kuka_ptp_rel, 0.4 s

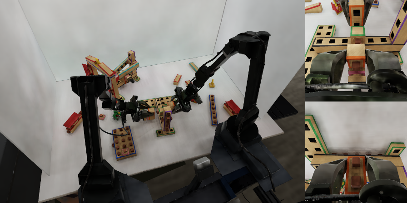R joints 10 16 49 72 29 45, 287 -126 64, 11 49 -86, -98 19 -2, 31. L joints -19 39 24 -82 61 -30, 312 -12 75, -17 -85 -50, -98 21 -2, 32. Camera -220 190 828, 60 -24 -76, -38 -92 -1

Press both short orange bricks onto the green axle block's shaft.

R: PTP_REL {A1 -0.07, A2 0.05, A3 0.01, A4 -0.06, A5 0.00, A6 -0.03}
R: GRIP(0.0)
L: PTP_REL {A1 -0.10, A2 -0.19, A3 0.18, A4 -0.12, A5 -0.08, A6 -0.05}
L: GRIP(0.0)
